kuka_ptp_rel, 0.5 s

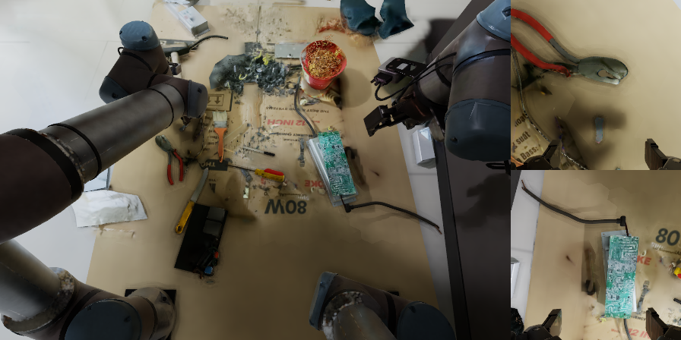R joints 72 -108 114 -104 -86 -28, 420 -287 276, 15 2 -99, -17 98 -1, 87. L joints 74 -69 104 -126 -89 25, 595 279 76, 3 0 -100, 64 77 2, 88. Camera 100 14 779, 39 1 -92, 1 -100 0

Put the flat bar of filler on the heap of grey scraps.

R: GRIP(87.6)
L: PTP_REL {A1 -0.08, A2 -0.16, A3 0.22, A4 -0.25, A5 0.14, A6 0.01}
